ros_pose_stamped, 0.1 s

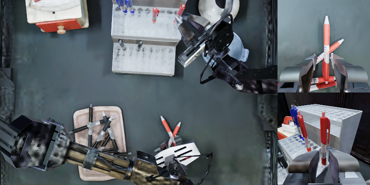R 199 -105 192, 73 67 -15, 67 -74 -1, 9. L -128 -107 23, 26 -14 -95, 45 -86 25, 26. Camera 1 1 852, 2 -1 -100, 1 -100 1
right_pose: {position: {x: 0.1990, y: -0.1048, z: 0.1920}, orientation: {x: -0.708, y: -0.270, z: -0.607, w: 0.238}}
right_gripper: {position: 0.0090}
left_pose: {position: {x: -0.1276, y: -0.1066, z: 0.0231}, orientation: {x: 0.958, y: 0.245, z: 0.110, w: 0.104}}
left_gripper: {position: 0.0262}

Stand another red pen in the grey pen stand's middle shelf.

right_pose: {position: {x: 0.1986, y: -0.1058, z: 0.1892}, orientation: {x: -0.707, y: -0.273, z: -0.608, w: 0.237}}
right_gripper: {position: 0.0000}
left_pose: {position: {x: -0.1187, y: -0.1087, z: 0.0222}, orientation: {x: 0.956, y: 0.249, z: 0.113, w: 0.106}}
left_gripper: {position: 0.0269}
